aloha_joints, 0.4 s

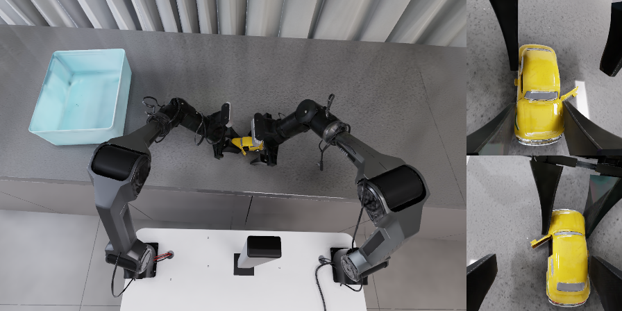R joints 24 109 -76 42 58 -90, 318 -23 38, -3 58 -81, 100 6 0, 91. L joints -18 117 -76 -59 63 101, 341 35 23, -10 -76 -65, -98 -3 18, 43. Camera -36 33 751, 42 1 -91, 2 -100 0
[-0.306, 2.047, -1.321, -1.029, 1.105, 1.758, 0.43, 0.414, 1.896, -1.332, 0.731, 1.008, -1.571, 0.92]

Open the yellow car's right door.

[-0.306, 2.047, -1.321, -1.029, 1.105, 1.758, 0.34, 0.439, 1.921, -1.327, 0.739, 0.981, -1.579, 0.92]
